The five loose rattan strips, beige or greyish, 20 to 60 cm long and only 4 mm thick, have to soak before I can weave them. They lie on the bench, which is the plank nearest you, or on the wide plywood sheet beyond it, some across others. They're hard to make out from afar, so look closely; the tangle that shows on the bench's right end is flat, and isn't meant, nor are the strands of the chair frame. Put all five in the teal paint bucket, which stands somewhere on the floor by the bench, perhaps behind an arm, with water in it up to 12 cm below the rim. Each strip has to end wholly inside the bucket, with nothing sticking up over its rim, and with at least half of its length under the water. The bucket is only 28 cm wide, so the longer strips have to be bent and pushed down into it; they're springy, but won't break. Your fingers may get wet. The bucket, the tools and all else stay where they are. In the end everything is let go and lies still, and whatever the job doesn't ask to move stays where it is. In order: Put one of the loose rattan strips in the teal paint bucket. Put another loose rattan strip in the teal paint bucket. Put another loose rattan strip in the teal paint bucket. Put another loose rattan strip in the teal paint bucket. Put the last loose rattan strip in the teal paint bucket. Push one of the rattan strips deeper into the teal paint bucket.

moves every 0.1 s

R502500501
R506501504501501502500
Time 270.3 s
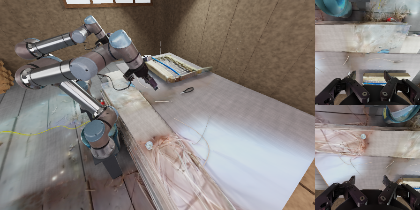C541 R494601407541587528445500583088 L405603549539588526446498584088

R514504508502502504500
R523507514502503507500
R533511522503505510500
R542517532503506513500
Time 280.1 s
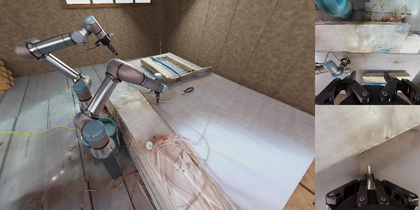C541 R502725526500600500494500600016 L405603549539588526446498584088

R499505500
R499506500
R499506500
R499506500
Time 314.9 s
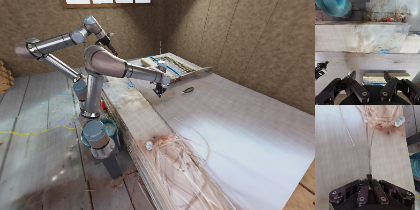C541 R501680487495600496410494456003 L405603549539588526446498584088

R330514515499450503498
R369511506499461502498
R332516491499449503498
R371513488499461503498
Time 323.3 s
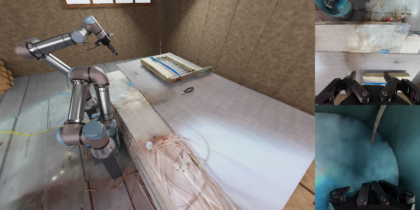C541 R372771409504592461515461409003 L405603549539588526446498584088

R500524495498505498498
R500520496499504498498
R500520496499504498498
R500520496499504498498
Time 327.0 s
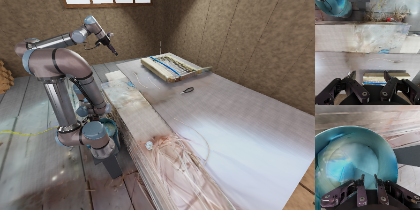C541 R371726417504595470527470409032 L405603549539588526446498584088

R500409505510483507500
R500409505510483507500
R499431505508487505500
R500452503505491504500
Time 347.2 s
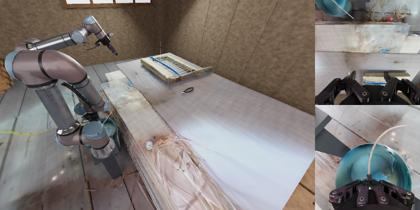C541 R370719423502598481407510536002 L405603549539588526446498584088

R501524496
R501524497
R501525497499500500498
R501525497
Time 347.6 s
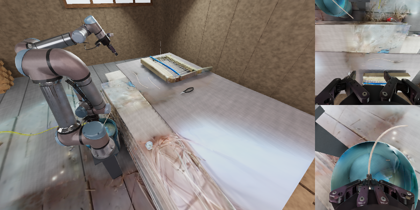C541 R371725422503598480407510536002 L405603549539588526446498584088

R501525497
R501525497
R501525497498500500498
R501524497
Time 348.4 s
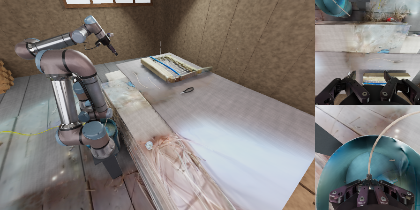C541 R371737420503598478407510536002 L405603549539588526446498584088

R500525498
R500525497499500500498
R500525497
R501524497
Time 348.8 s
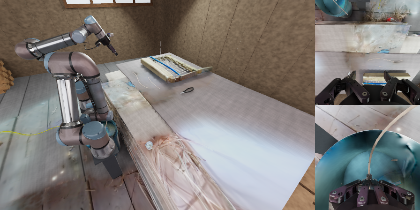C541 R371743420503597478407511536002 L405603549539588526446498584088

R501524498
R501525498
R501525498499500500498
R501525498
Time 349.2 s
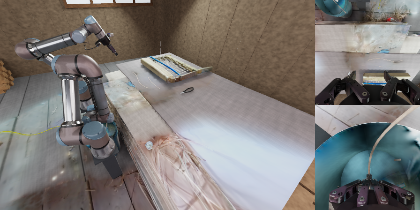C541 R371748419503597477407511536002 L405603549539588526446498584088

R500525497
R500525497
R500526497499500500498
R500525498
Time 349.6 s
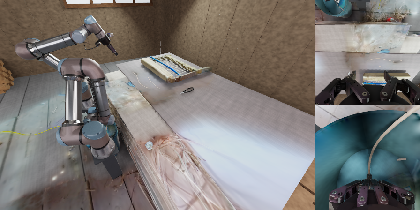C541 R371754418503597477407511536002 L405603549539588526446498584088

R501525498
R501524498498500500498
R501525497
R501525497
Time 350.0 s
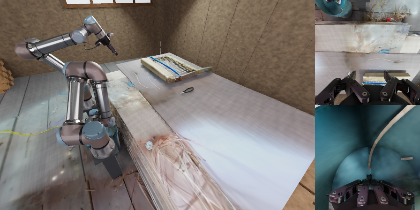C541 R371760418503597476407511536002 L405603549539588526446498584088

R500525497
R500525498
R500525498
R500525498
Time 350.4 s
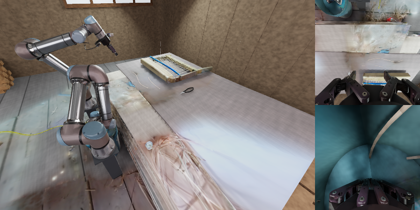C541 R371766417503597475407512536002 L405603549539588526446498584088

R501522496498507497498
R501519494497515495498
R501516493497522493498
R502515492497526491498
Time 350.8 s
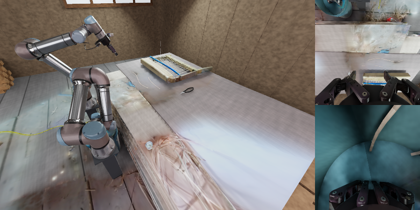C541 R371771416503596473412515544002 L405603549539588526446498584088

R501514491496529491498
R502514491496530490498
R501513491496530490498
R501513491496530489498
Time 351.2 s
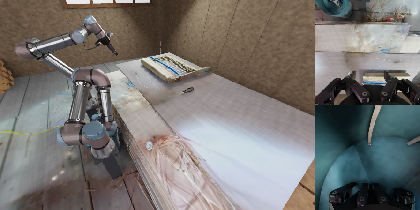C541 R371774414504595469426523564002 L405603549539588526446498584088

R502513491497530489498
R502513491497530489498
R502513490497530488498
R502513490497530488498
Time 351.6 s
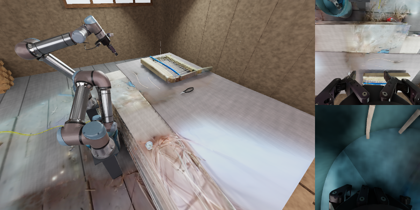C541 R372777412504594466447531579002 L405603549539588526446498584088

R502514491497530488498
R501514491496530488498
R501514491496530488498
R501513491496530487498
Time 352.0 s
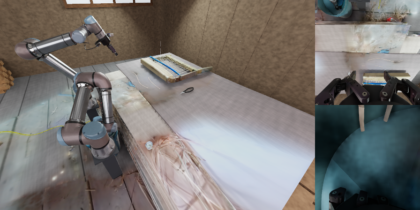C541 R372780410504593462471537588002 L405603549539588526446498584088

R501513491497530487498
R501513491497530486498
R501513490497530486498
R502513490497529486498
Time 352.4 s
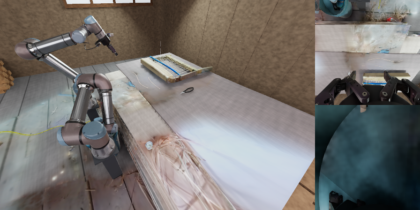C541 R372783408505591459499541591002 L405603549539588526446498584088

R502513490497529486498
R502513491497529485498
R502510493498522489530
R501507495498515492530
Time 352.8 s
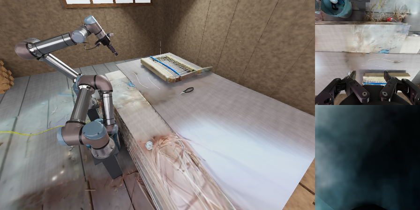C541 R372786405505590456524542588002 L405603549539588526446498584088

R501505497499509495530
R501503498499504498530
R501502499499502499518
hold
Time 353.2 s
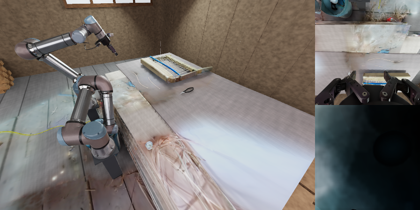C541 R373786405505589455530542586032 L405603549539588526446498584088

hold
hold
hold
hold
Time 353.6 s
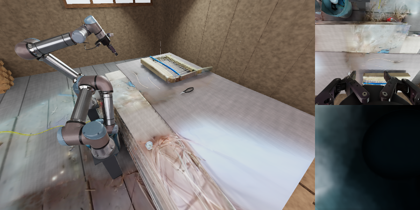C541 R373786405505589454530542585032 L405603549539588526446498584088

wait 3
R499478508
R498456515
R497434521501500500500
R497420524502499500500
R497411523503498501500
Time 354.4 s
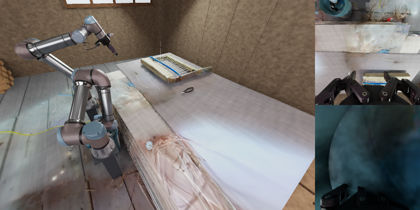C541 R372773409505589455530542586032 L405603549539588526446498584088

R497430517503498501500
R498428514504497501500
R498426511505496502500
R498418511507494503500
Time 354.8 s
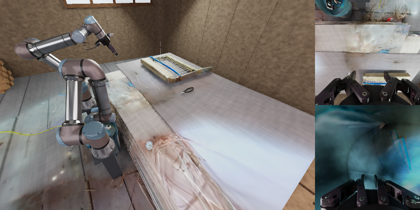C541 R372755414505590458527540588032 L405603549539588526446498584088

R498411510508493504500
R499430506507494503500
R499428505507494503500
R499426505508493503500
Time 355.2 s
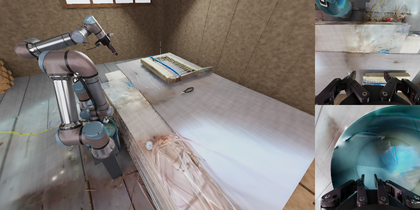C541 R372737416505593464521535591032 L405603549539588526446498584088

R499418506509492504500
R499411506510492504500
R499407506510491504500
R499429504508494503500
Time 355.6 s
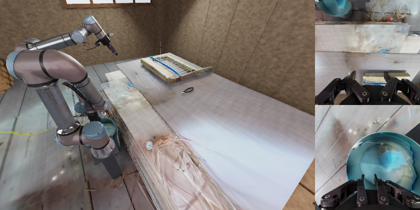C541 R371716418504596471514528595032 L405603549539588526446498584088

R499427505508494503500
R499425505508493504500
R499440505506495503500
R499457503505496502500
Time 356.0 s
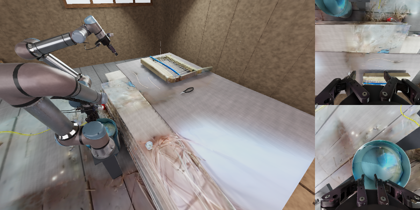C541 R371700419503597477508523597032 L405603549539588526446498584088

R499474501503498501500
R499487501
R499493500
R499497500
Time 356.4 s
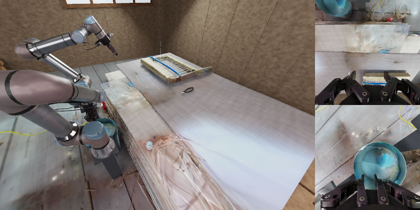C541 R371695419503598479507521598032 L405603549539588526446498584088

hold
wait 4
R499501500
R495500498500497500500
R488500495500494500500
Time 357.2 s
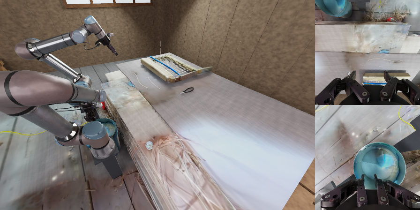C541 R371695419503598479506521598032 L405603549539588526446498584088

R480499491501489500500
R471497487501484501500
R463496481502480501500
R456495474502476501500
